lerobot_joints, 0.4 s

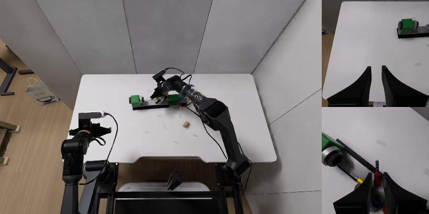R joints 37 133 -109 6 43 -10, 440 48 100, 29 36 -89, 68 -73 -7, 18. L joints 4 31 -35 -1 57 1, 168 317 260, 64 4 -77, 6 -100 -1, 17. Camera -126 32 1012, 46 0 -89, 0 -100 0
{"right_j1.pos": 36.7, "right_j2.pos": 133.2, "right_j3.pos": -108.7, "right_j4.pos": 6.3, "right_j5.pos": 43.0, "right_j6.pos": -9.7, "right_grip.pos": 18, "left_j1.pos": 4.3, "left_j2.pos": 31.1, "left_j3.pos": -34.8, "left_j4.pos": -0.9, "left_j5.pos": 57.5, "left_j6.pos": 1.2, "left_grip.pos": 17}

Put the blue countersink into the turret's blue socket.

{"right_j1.pos": 36.7, "right_j2.pos": 132.0, "right_j3.pos": -108.3, "right_j4.pos": 6.2, "right_j5.pos": 43.0, "right_j6.pos": -9.7, "right_grip.pos": 18, "left_j1.pos": 4.3, "left_j2.pos": 31.1, "left_j3.pos": -34.8, "left_j4.pos": -0.9, "left_j5.pos": 57.5, "left_j6.pos": 1.2, "left_grip.pos": 18}
